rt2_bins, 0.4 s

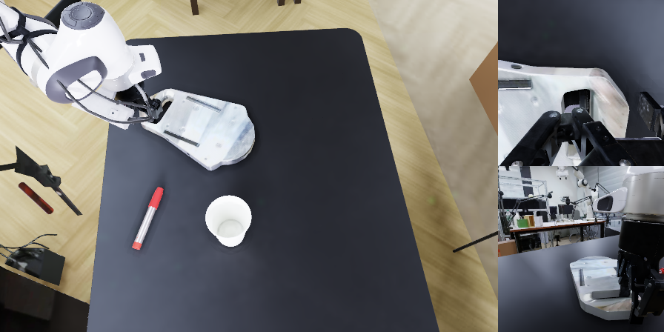R 423 376 17, 6 9 -99, -86 51 -1, 54. Camera 649 -196 836, 3 45 -89, 100 -7 0

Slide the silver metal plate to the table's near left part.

0 128 128 128 128 128 128 101
